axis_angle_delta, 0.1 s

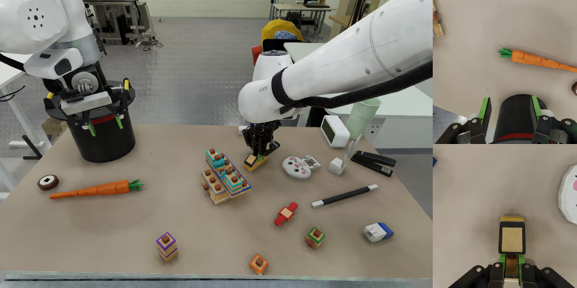R 538 -140 32, 0 0 -100, -72 -69 0, 13. L 425 271 222, 7 -4 -100, -46 89 -7, 54. Camera -64 7 562, 78 -1 -62, -1 -100 1

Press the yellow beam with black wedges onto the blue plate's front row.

right position: 0.1 0.0 0.0; rotation: 0.15 -0.49 -0.86 0.1; gripper: 0.0
left position: 0.0 0.0 0.0; rotation: -0.45 -0.87 -0.18 0.1; gripper: 5.4
